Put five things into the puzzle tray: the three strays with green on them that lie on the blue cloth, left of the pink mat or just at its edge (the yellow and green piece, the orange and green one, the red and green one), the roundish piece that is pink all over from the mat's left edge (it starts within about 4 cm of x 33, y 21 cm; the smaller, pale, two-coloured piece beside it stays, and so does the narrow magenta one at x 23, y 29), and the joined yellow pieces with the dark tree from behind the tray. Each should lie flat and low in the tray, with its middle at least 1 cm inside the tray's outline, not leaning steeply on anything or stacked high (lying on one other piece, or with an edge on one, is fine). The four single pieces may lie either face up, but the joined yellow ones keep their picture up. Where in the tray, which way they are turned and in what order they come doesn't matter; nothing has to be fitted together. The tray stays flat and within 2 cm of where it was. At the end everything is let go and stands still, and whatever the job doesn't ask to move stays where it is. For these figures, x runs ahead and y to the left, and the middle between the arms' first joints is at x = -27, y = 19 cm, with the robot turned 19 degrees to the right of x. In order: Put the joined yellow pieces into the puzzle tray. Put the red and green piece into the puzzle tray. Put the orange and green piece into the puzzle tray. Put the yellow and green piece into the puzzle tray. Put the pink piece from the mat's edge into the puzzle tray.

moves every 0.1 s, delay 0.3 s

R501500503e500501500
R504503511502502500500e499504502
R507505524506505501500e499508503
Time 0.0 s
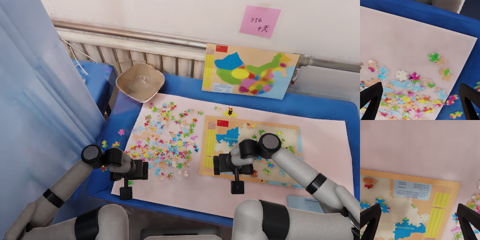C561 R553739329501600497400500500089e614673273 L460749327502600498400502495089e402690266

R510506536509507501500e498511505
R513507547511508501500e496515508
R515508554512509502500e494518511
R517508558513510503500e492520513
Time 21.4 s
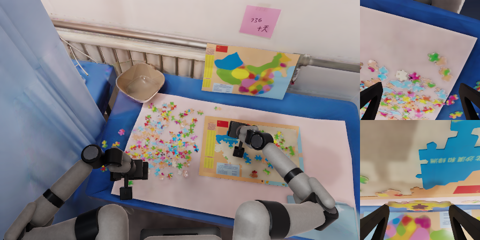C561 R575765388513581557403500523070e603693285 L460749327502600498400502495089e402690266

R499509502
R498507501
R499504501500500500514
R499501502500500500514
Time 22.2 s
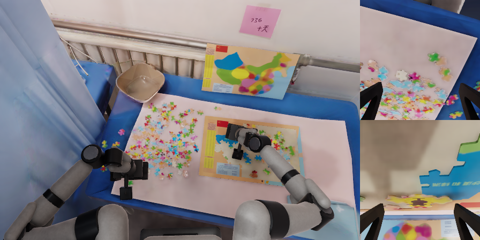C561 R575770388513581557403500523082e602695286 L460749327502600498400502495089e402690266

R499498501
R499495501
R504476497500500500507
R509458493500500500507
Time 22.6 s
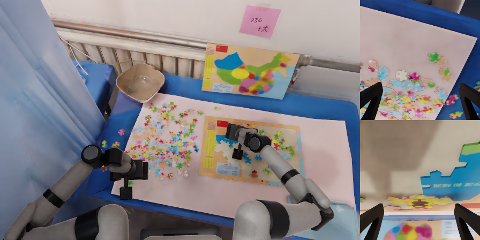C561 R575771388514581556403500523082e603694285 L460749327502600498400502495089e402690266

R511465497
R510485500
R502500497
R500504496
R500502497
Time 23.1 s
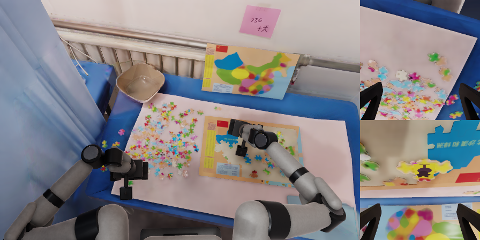C561 R577759388513580558403499523089e606688284 L460749327502600498400502495089e402690266

R500501497
R500501498
hold
hold
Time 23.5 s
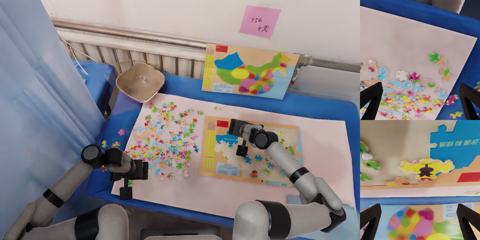C561 R578759387514581557403500524089e606688284 L460749327502600498400502495089e402690266

hold
R499499499e500498500
R497498498499499501500e500493502
R497497497498498501500e500486504
R499493498498497502500e500479506
R505490497497498502500e499472506
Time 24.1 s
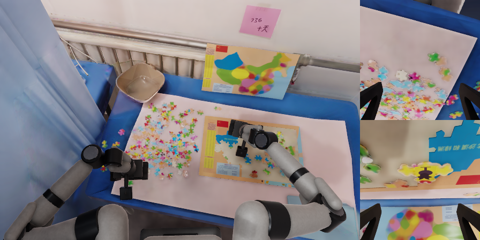C561 R576761385512583555403500522089e606686284 L460749327502600498400502495089e402690266

R509488494496499502500e499467505
R513484493496500501500e498463503
R520480491497501500500e497460500
R528477489497503500500e497459496
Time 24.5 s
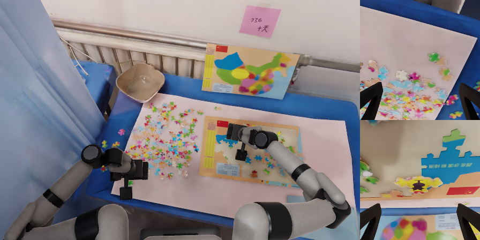C561 R574761380507587549402498517089e605677286 L460749327502600498400502495089e402690266

R536474488498505500500e496459492
R542471488499507499500e495459488
R546469486501508499500e495461485
R547467487502509499500e495464482
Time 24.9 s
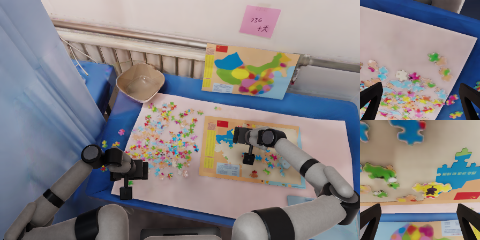C561 R583756372507591540402499519089e604662284 L460749327502600498400502495089e402690266

R549466488503510498500e495469481
R546466489504509498500e495473481
R541469489505509499500e495477481
R536473491505508499500e496482484
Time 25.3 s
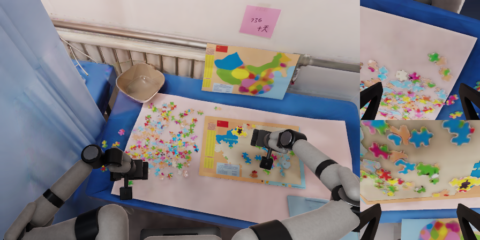C561 R600747364513592536405501531089e602649279 L460749327502600498400502495089e402690266

R527477495505506499500e497487487
R517484500504504499500e498493492
R509491503503502500500e499497497
R505495503
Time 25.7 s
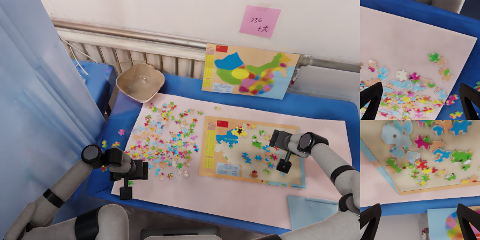C561 R614739358517591537408501540089e601642273 L460749327502600498400502495089e402690266

R504497502
R503496503
R503497503
R503497503
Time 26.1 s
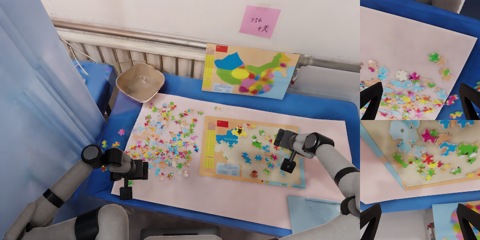C561 R615738358518591538409501541089e600640271 L460749327502600498400502495089e402690266

R503498502
R501498502
hold
hold
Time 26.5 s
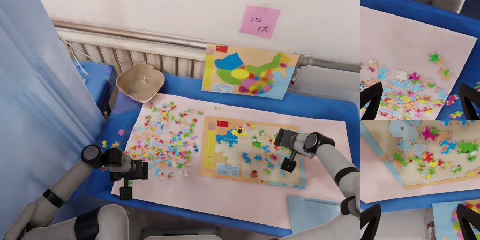C561 R616737358518590539409500541089e600640271 L460749327502600498400502495089e402690266

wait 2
L501500501499498499500e500499501
L502502503497494498500e500496502
L505504506495487495500e500493505
L505503512494481494500e500488507
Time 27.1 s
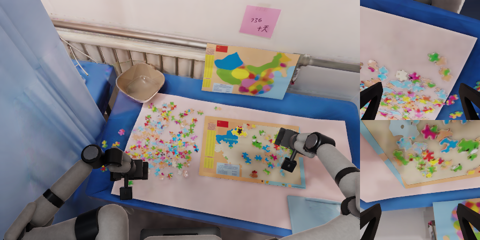C561 R616737358518590539409500542089e600640271 L460749327502600498400502495089e402690266

L502505516492476494500e501485509
L496508521492472495500e501482509
L490511525494468497500e501479509
L482513526496466500500e502477507
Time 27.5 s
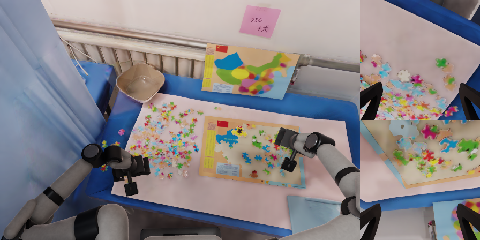C561 R616737358518590539409500542089e600640271 L462752330512599489405508470089e402686268

L470516527497466503500e502476506
L459517526499466506500e503476505
L451516523502467509500e503477503
L447513518504471511500e502479501
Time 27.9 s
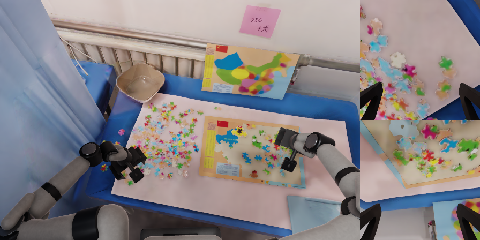C561 R616737359518590539409500542089e600640271 L456760338520597488430505429089e403679271

L444510514504474512500e502481500
L448506509504479511500e502484500
L458502506504485509500e502488499
L474499504502491506500e501492499
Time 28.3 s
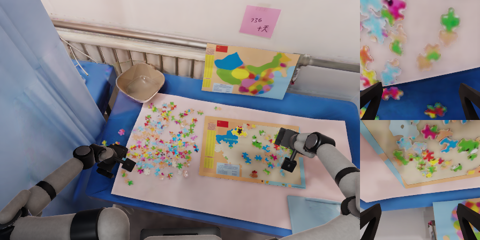C561 R616737359518590539409500542089e600640271 L435767344509600496466500406089e404671272

L489498503501496503500e501497500
L497498502
hold
hold
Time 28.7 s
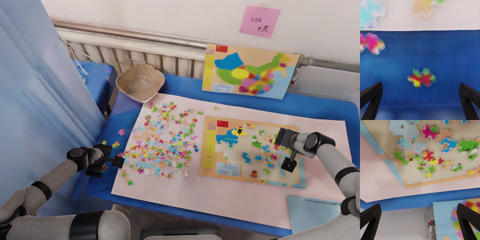C561 R616737359518590539409500542089e600640271 L423768345500600500480500402089e404667272

hold
L499502500500499500495
L500503500500499500495
L500505498500500500493
L500505498500500500493
L500505498500500500493
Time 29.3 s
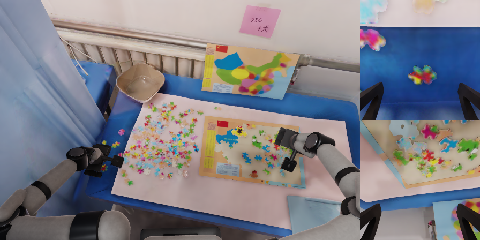C561 R616737359518590539409500542089e600640271 L423768345500600500481500402086e405667272

L500506498500500500493
L500508497500500500493
L500507497500500500493
L500507497499500500493
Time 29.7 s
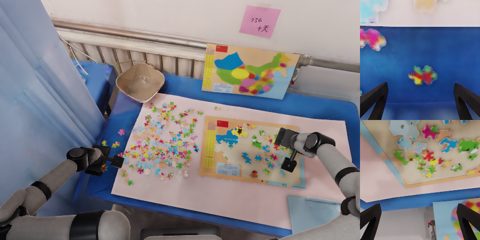C561 R616737359518590539409500542089e600640271 L423769345500600500481500402073e405668272

L500507498500499500493
L500507498500500500493
L500506498500500500493
L500506498499500500493
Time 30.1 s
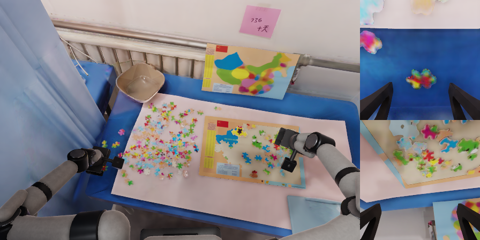C561 R616737359518590539409500542089e600640271 L423770345500600501481501402062e405668272

L501506498
L501507498
L500507498
L500507498
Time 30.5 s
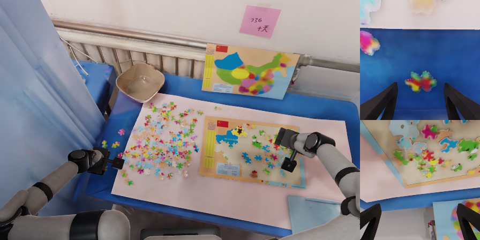C561 R616737359518590539409500542089e600640271 L423772344500600501481501402053e405669272

L500506499
L501506499
L500500500
hold
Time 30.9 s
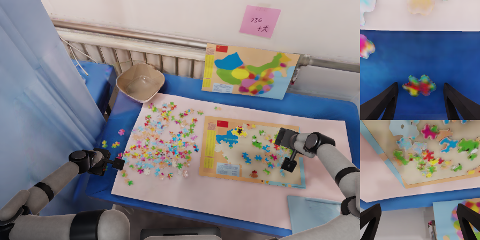C561 R616737359518590539409500542089e600640271 L423773344500600500482500402053e405670273

L500500499
hold
L501502498
L501505496
L501504497500500500495
L502504497500500500495
L501504497500500500493
L501503498500500500493
L501503499500500500493
L501503499500500500493
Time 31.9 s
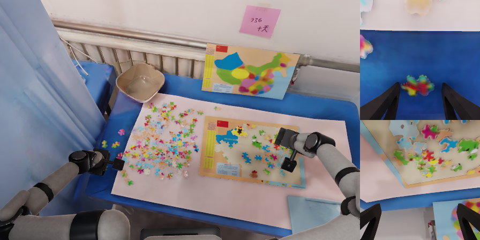C561 R616737359518590539409500542089e600640271 L423773343500600500482500402047e405670272

L501503499500500500493
L501503499500500500493
L501503499500500500493
L501503498500500500493
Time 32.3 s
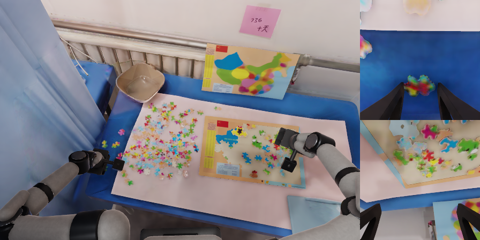C561 R616737359518590539409500542089e600640271 L423773343499600500482500402037e405670272

L502502498500500499493
L501502499500500499495
L501502499500500500495
L501498500500500500507
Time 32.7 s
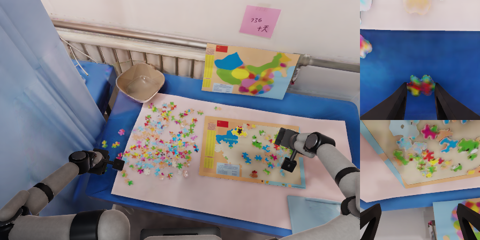C561 R616737359518590539409500542089e600640271 L423773343499600500482500402031e405670272

L501494501
L504480501
L507467501
L509458502
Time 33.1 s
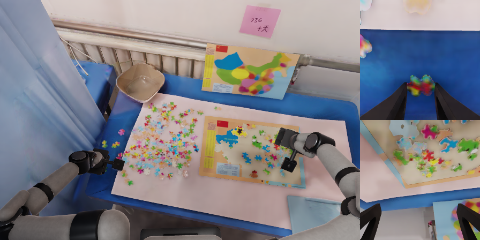C561 R616737359518590539409500542089e600640271 L423773343499600500482500402031e405668272

L510458502
L514460499
L514461499
L507476499
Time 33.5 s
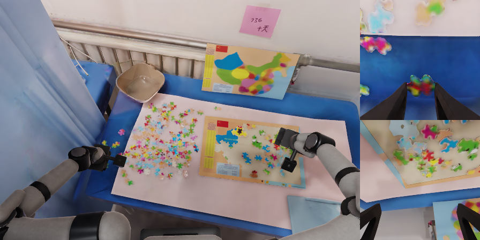C561 R616737359518590539409500542089e600640271 L427761344500600500481500402031e404664270

L500490499
L497499497
L498499497
L498499497
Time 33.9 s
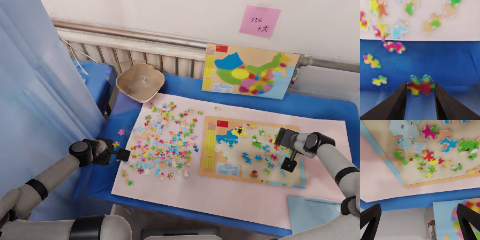C561 R616737359518590539409500542089e600640271 L432749345500600502481501402031e405658268

L498499497
L498500498
hold
hold
hold
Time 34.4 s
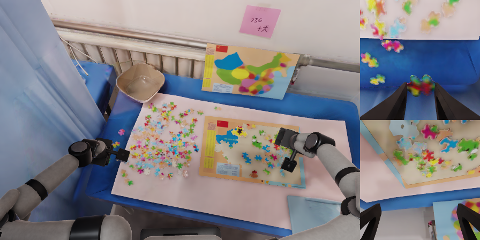C561 R616737359518590539409500542089e600640271 L432749344499600501481500402031e405658268

L502501501500501499500e500501501
L509504504500503499500e501505506
L519508508499505498500e503510513
L532513511499509497500e506516520
L541516515499512497500e509520526
L549516518499513496500e513523531
L558517518499515496500e518525534
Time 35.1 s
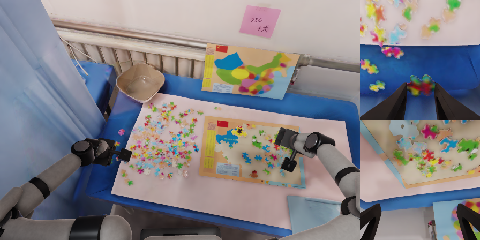C561 R616737359518590539409500542089e600640271 L437753346502600498477498403031e406661273

L567518516499517496500e523526537
L574517514499519496500e529526538
L579514512500520497500e534525538
L582511509501521498500e540522537
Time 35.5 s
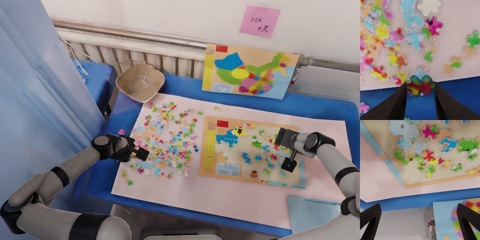C561 R616737359518590539409500542089e600640271 L457761352505600495460497408031e412670285

L585508504501521498500e544519535
L585505501501521499500e548517532
L584501498502522499500e550513528
L582498494503521499500e551509524
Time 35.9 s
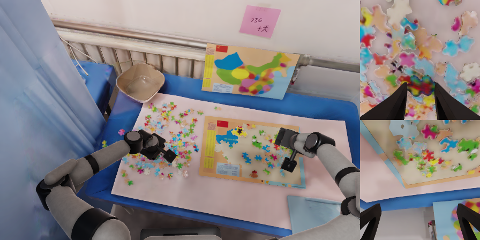C561 R616737359518590539409500542089e600640271 L487768356506600492437497422031e427680299

L576495492504520500500e550506519
L569492491505518501500e547503515
L562491489504516501500e543501511
L553491489504515500500e538500507
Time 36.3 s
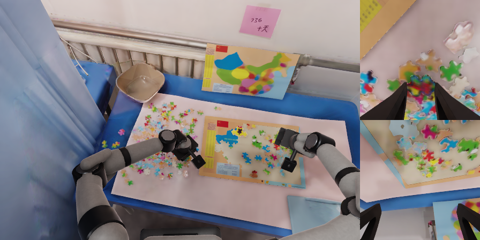C561 R616737359518590539409500542089e600640271 L514769355504600493421499439031e443684309

L543492491504512500500e531498505
L531493493503509501500e523498503
L518495496502506501500e514499501
L509497499501503500500e506499501
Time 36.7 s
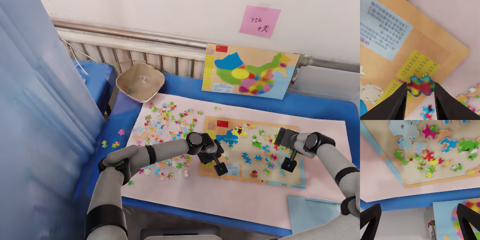C561 R616737359518590539409500542089e600640271 L537766351501600497410500456031e459685313

L502499501
hold
hold
hold
